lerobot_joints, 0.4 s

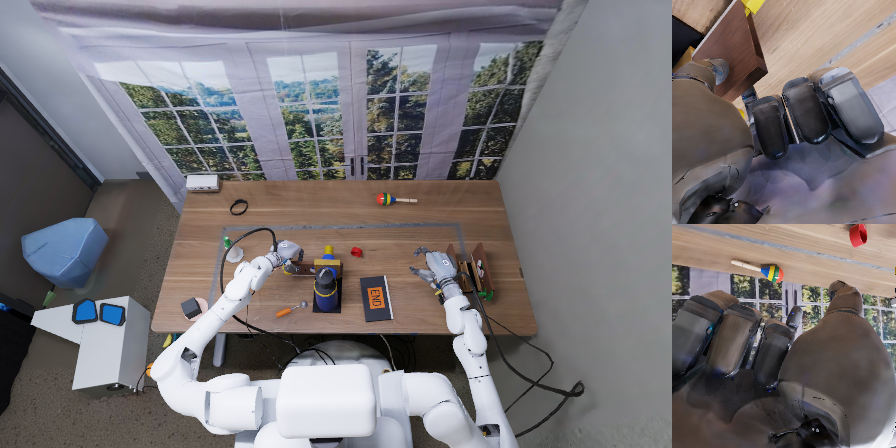R joints -94 -32 24 -133 -31 -2 14, 462 -309 228, 45 41 -80, -87 40 -28, 38, tips -47 -144 227, -43 -192 227, -17 -149 123, 4 -150 118, 19 -160 112. L joints 38 56 36 -117 34 9 -33, 530 104 126, -1 -8 -100, 99 -14 0, 9, tips -63 150 220, -64 169 221, -35 144 125, -13 145 122, 3 153 113. Camera -113 -18 1442, 53 -2 -85, -7 -100 -2
{"right_j1.pos": -94.3, "right_j2.pos": -31.7, "right_j3.pos": 24.1, "right_j4.pos": -133.4, "right_j5.pos": -30.7, "right_j6.pos": -1.8, "right_j7.pos": 13.7, "right_grip.pos": 40, "right_thumb_x.pos": -47.4, "right_thumb_y.pos": -144.4, "right_thumb_z.pos": 227.2, "right_index_x.pos": -43.3, "right_index_y.pos": -191.7, "right_index_z.pos": 227.2, "right_middle_x.pos": -16.8, "right_middle_y.pos": -148.9, "right_middle_z.pos": 123.1, "right_ring_x.pos": 3.8, "right_ring_y.pos": -149.8, "right_ring_z.pos": 117.8, "right_little_x.pos": 18.9, "right_little_y.pos": -160.1, "right_little_z.pos": 111.8, "left_j1.pos": 37.5, "left_j2.pos": 55.7, "left_j3.pos": 35.8, "left_j4.pos": -117.4, "left_j5.pos": 34.1, "left_j6.pos": 9.4, "left_j7.pos": -33.0, "left_grip.pos": 9, "left_thumb_x.pos": -63.2, "left_thumb_y.pos": 150.4, "left_thumb_z.pos": 219.5, "left_index_x.pos": -64.0, "left_index_y.pos": 169.0, "left_index_z.pos": 220.9, "left_middle_x.pos": -34.6, "left_middle_y.pos": 144.4, "left_middle_z.pos": 124.6, "left_ring_x.pos": -12.7, "left_ring_y.pos": 145.0, "left_ring_z.pos": 122.0, "left_little_x.pos": 3.3, "left_little_y.pos": 152.7, "left_little_z.pos": 113.4}

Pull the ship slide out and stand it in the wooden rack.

{"right_j1.pos": -71.1, "right_j2.pos": -36.9, "right_j3.pos": -9.2, "right_j4.pos": -151.5, "right_j5.pos": -59.6, "right_j6.pos": -49.0, "right_j7.pos": 39.3, "right_grip.pos": 42, "right_thumb_x.pos": -47.4, "right_thumb_y.pos": -144.7, "right_thumb_z.pos": 227.2, "right_index_x.pos": -43.1, "right_index_y.pos": -191.0, "right_index_z.pos": 227.1, "right_middle_x.pos": -16.8, "right_middle_y.pos": -148.9, "right_middle_z.pos": 123.1, "right_ring_x.pos": 3.8, "right_ring_y.pos": -149.8, "right_ring_z.pos": 117.8, "right_little_x.pos": 18.8, "right_little_y.pos": -160.1, "right_little_z.pos": 111.7, "left_j1.pos": 40.3, "left_j2.pos": 63.9, "left_j3.pos": 30.0, "left_j4.pos": -111.3, "left_j5.pos": 27.4, "left_j6.pos": -0.2, "left_j7.pos": -27.6, "left_grip.pos": 0, "left_thumb_x.pos": -63.4, "left_thumb_y.pos": 150.1, "left_thumb_z.pos": 219.6, "left_index_x.pos": -63.9, "left_index_y.pos": 169.0, "left_index_z.pos": 220.9, "left_middle_x.pos": -34.6, "left_middle_y.pos": 144.4, "left_middle_z.pos": 124.6, "left_ring_x.pos": -12.7, "left_ring_y.pos": 145.0, "left_ring_z.pos": 122.0, "left_little_x.pos": 3.3, "left_little_y.pos": 152.7, "left_little_z.pos": 113.4}
